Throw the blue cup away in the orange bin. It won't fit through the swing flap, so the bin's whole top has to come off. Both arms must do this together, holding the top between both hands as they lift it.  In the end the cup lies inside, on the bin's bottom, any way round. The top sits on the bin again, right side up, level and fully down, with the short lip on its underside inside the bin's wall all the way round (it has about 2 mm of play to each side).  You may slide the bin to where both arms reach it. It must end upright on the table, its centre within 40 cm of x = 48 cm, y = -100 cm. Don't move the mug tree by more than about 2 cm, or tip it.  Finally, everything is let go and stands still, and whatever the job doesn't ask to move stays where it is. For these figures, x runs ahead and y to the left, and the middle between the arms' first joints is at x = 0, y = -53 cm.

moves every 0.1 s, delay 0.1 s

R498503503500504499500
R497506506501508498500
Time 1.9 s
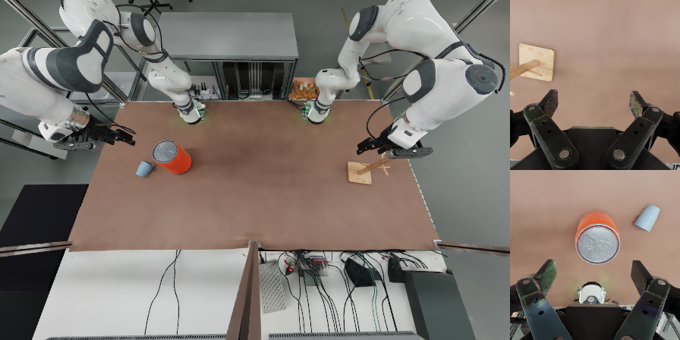C571 R356643332499599511400498504083e364596441 L621650318498600499400498496084e628596438

R494511511502514496500
R493515516502519494500
R492518520502523492500
R492518523501526492500
R493518525501527491500
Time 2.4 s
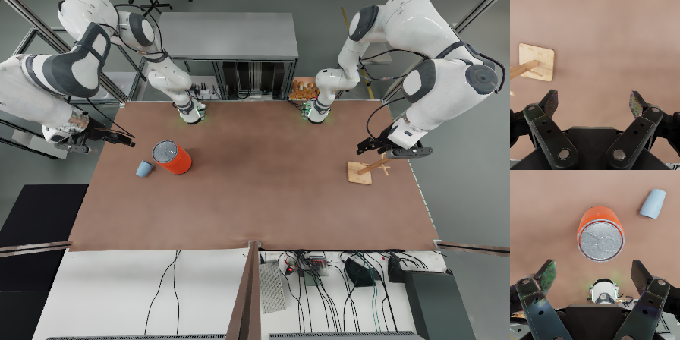C571 R352648334504599514403501523083e363596442 L621650318498600499400498496084e628596438

R495517527501527491500
R496517528501527491500
R496517527501527491500
R496518526500527492500
R496518526500527492500
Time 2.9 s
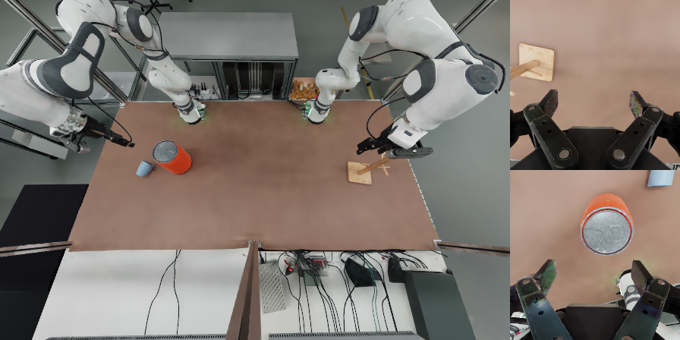C571 R348655342517598514416508553083e362594448 L621650318498600499400498496084e628596438

R497518526501527491500
R497517526501528491500
R496517525501528491500
R496517525500528492500
R497516525500527492500
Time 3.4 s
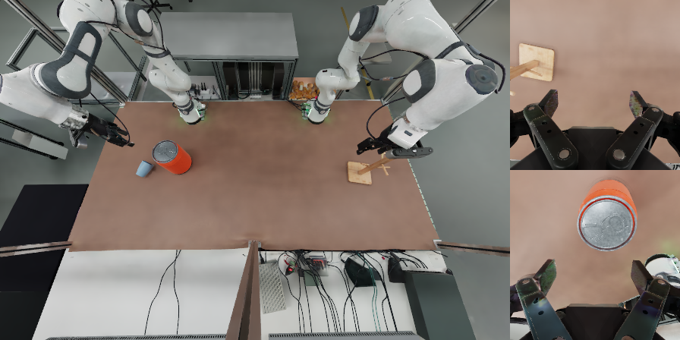C571 R344663349529595509439511579083e361593457 L621650318498600499400498496084e628596438

R497516525500527491500
R498516525500528491500
R497516524500528491500
R497516524500528492500
R497515523500528492500
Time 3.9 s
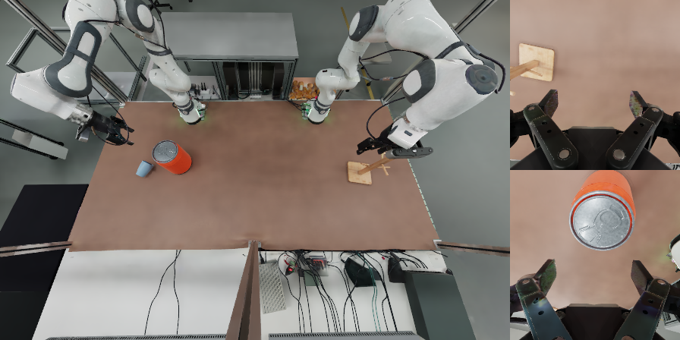C571 R340670357539592500470512594083e362593465 L621650318498600499400498496084e628596438

R498515523500528492500
R498515523500528492500
R497515523500528492500
R497516522500528491500
R496518522500528491500
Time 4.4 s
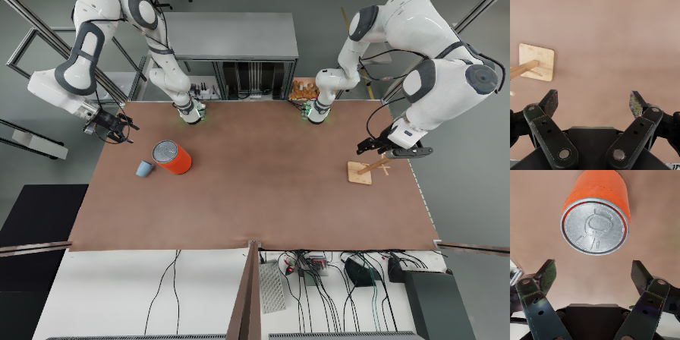C571 R336678364544589489504510599083e364593474 L621650318498600499400498496084e628596438

R496520521500528492500
R496523521500528492500
R497525521500528492500
R497532521500528492500
R496537521500528492500
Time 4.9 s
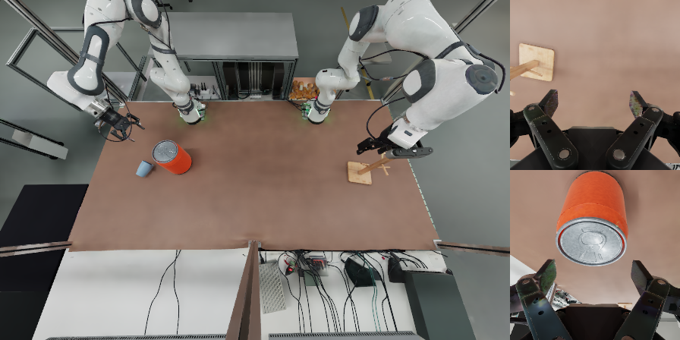C571 R332688371546586477537505593083e367594480 L621650318498600499400498496084e628596438

R497549519500525493500
R498559518500523494500
R500566512500517495500
R502572508500511496500
R501575503500505498500
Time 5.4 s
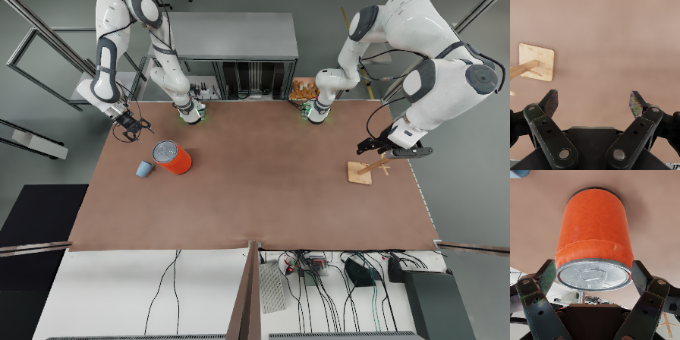C571 R330709378544583465562501579083e367594480 L621650318498600499400498496084e628596438

R499579499
R498582497
R498583496
R500580494
R501575489
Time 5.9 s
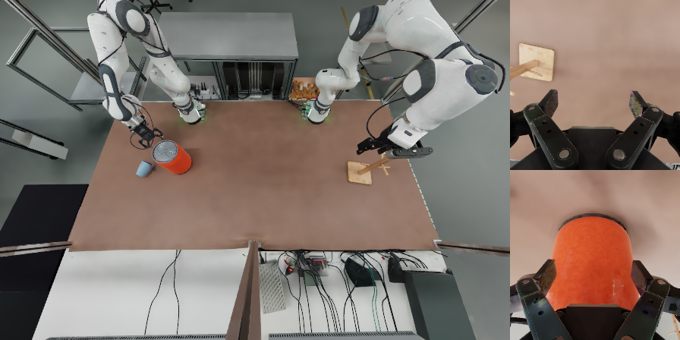C571 R332737379544581462565500576083e357593459 L621650318498600499400498496084e628596438

R502559485
R503546483
R501527485
R499512487
R497502490
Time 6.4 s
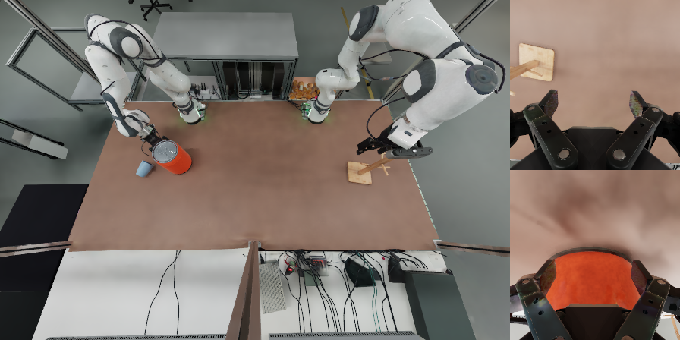C571 R334757377545582465564497577083e350599435 L621650318498600499400498496084e628596438

R497497492497500502500
R499497493497500501500
R499497494497501501500
R500497495
R500498497
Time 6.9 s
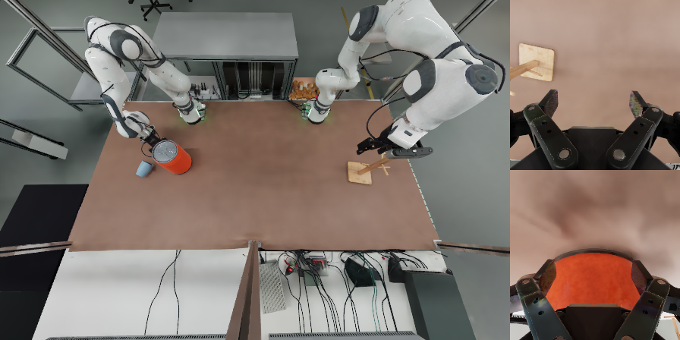C571 R333757376545582464564499577083e350600433 L621650318498600499400498496084e628596438

R501498498
R501498499
hold
hold
hold
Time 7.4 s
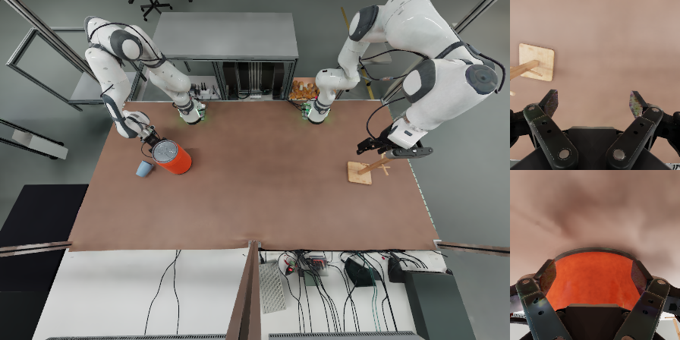C571 R333757375544582463564500577083e350600433 L621650318498600499400498496084e628596438

hold
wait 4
R506501498 L490503500498503501500
R511501493 L480505500497506503500
R516501489 L463511501494512505500
R519501487501498500500 L448515504491516507500
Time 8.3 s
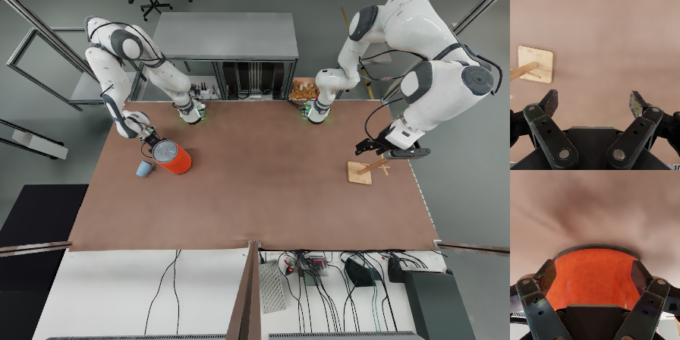C571 R334757374544582463565500576083e351600433 L618651317498600497400498499084e628596439

R522501483501497500500 L438519507489519509500
R523501479501497500500 L434521513488521510500
R527500473501496500500 L434522516488522510500
R534501468501495499500 L436523517488522510500
R541501462501494499500 L436525516488522510500
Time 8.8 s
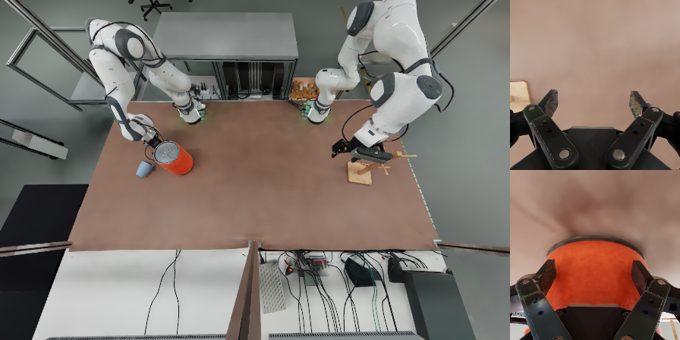C571 R342756368545582464561502579083e354600431 L595660316486598487403489524084e626595443

R546503458502493499500 L437526514488521510500
R550505457502493499500 L437527513487521510500
R552508456503493499500 L437527512487521510500
R553511458503492498500 L437526512487521510500
R552513458503492498500 L437526511488521510500
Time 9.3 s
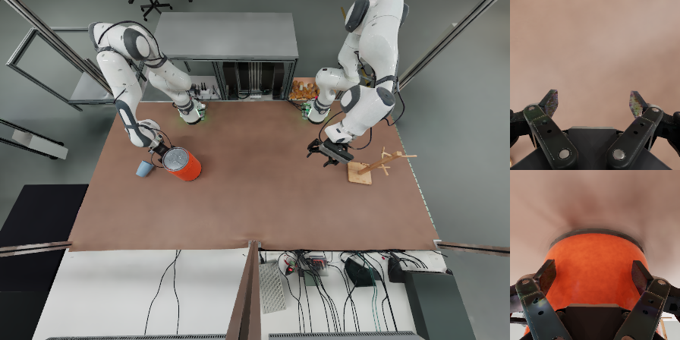C571 R358753354547582468553503585084e359601429 L569672318469593479416484551084e625594446

R551514459503492499500 L436526508488521510500
R551515460503493499500 L436528504488521509500
R553514462503492499500 L435531501487521509500
R555514462504492499500 L434532499487521509500
R556514464504492499500 L433533498488521509500
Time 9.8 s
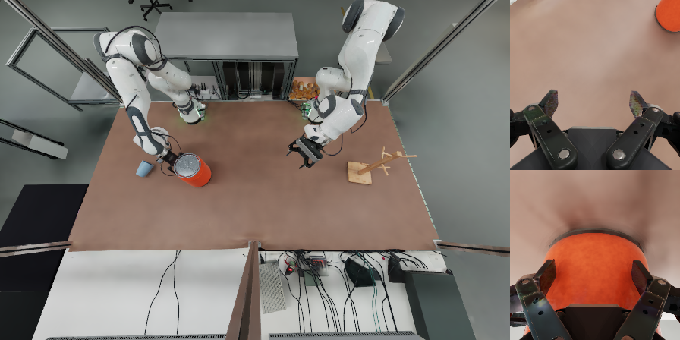C571 R377753341551581472544503590084e364604422 L544683322451584476435484575084e621595443

R557515466504491500500 L433532498488521509500
R557515468504491500500 L432529496487521509500
R558516469504490501500 L430527492487521510500
R557516471504490501500 L428526490487520510500
R557516472504491501500 L427527489487520510500
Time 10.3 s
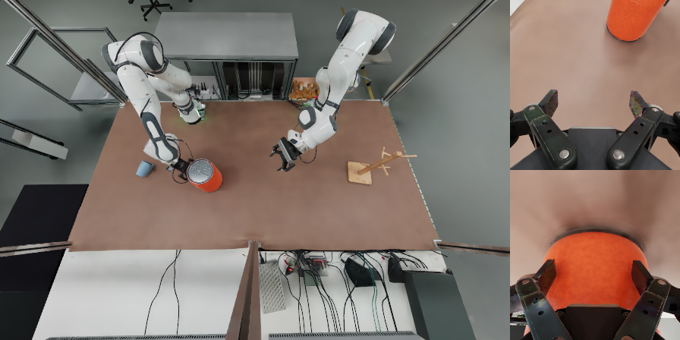C571 R398753330554581478535503594084e371608416 L520697326436575481461490591084e613600431

R553516475503492500500 L427528487489517509500
R549516477503493500500 L427528485490515509500
R541517481503493500500 L430526481492510507500
R536517484504494501500 L433525479494506506500
R530517487504495501500 L444519480496502505500
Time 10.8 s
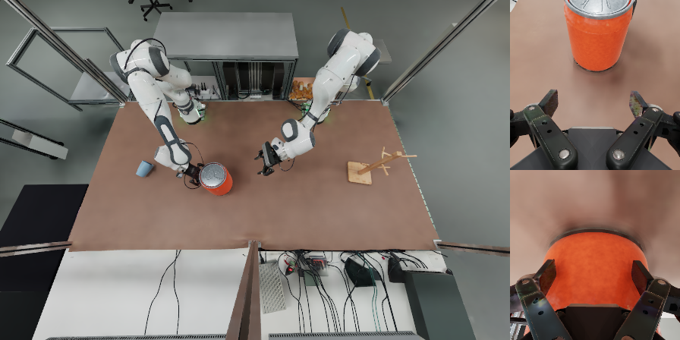C571 R415753322556581482526503596084e376613411 L496709326427568488482497598084e604610416

R525516489504496500500 L454514481497501504500
R518516492504497500500 L471505484497500503500
R512516494504498500500 L483499487497500502500
R508516496504498500500 L491495489497500501500
R506515497504498500500 L495493492
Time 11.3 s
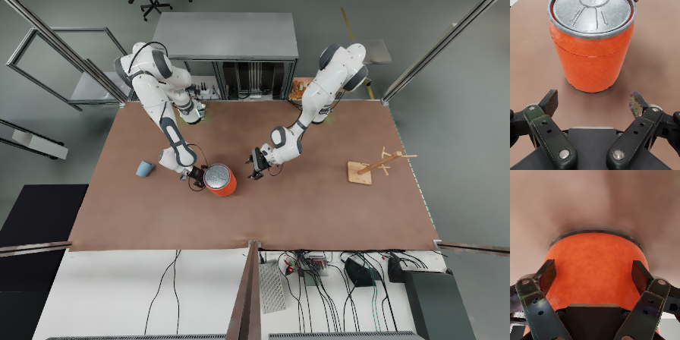C571 R421753320556581484524503597084e379615409 L484715323425565489483498599084e597619409

R506515497504498500500 L496494493
R506515497504498500500 L496495494
R506514498503499500500 L497497496
R504511498 L497499497
R502507499 L499501498
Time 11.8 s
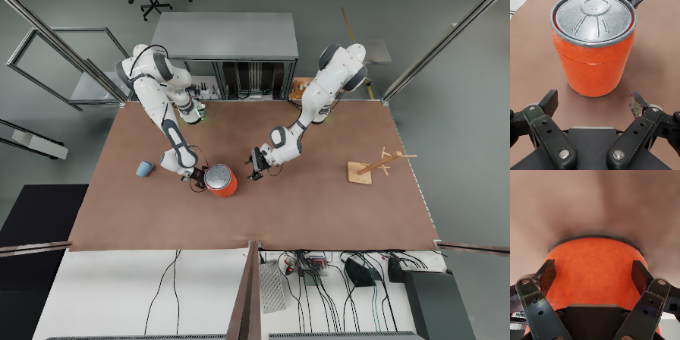C571 R422756319556582486523501597084e379617407 L483713322425564488483499599084e597619409

L499502498
R500498501 L500502499
R499496501 L500502499
R499496501
R499496501
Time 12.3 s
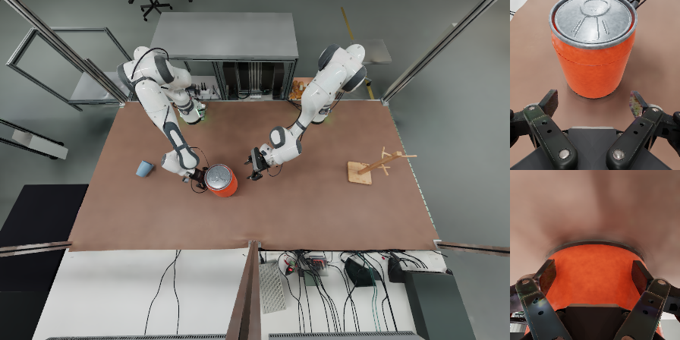C571 R423758319556582487522500597084e379618406 L482713321425565487483500599084e596620409

R499496501
R499496501
R499496501
R499496501
R499496501
R499497501
R498498502
R498499502
R498500502
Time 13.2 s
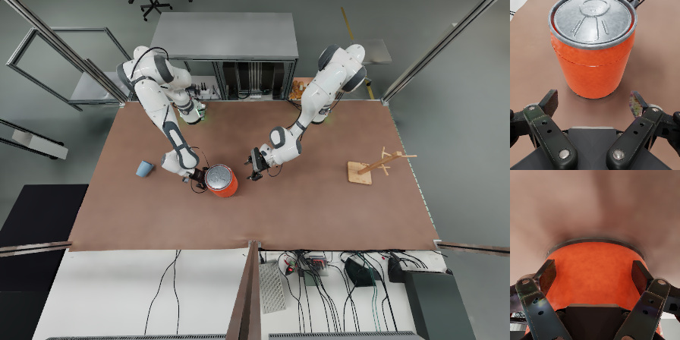C571 R423757318556582487522500597084e379618406 L482714321425565487484500599084e596620409

R498501503
R498501503
R498501503
R498501503
R498502503
R499502502
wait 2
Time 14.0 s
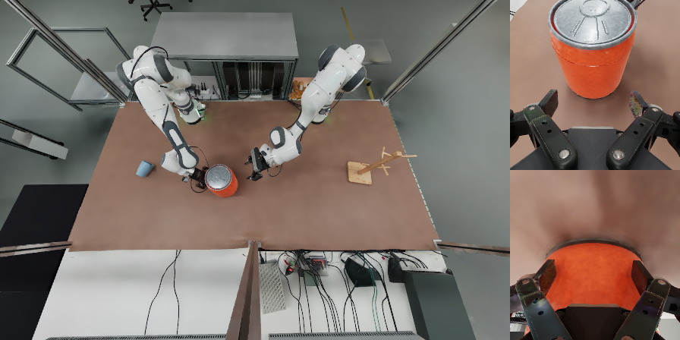C571 R423757319556582487523500597084e379617407 L482714321425565487484500599084e596620409

R492495501 L496502500
R483490503500499500500 L491505499
R476475499500493500500 L484510497
R473461496500488500500 L478515494
R479447487500483500500 L471519490
R488439480500481499500 L467520488
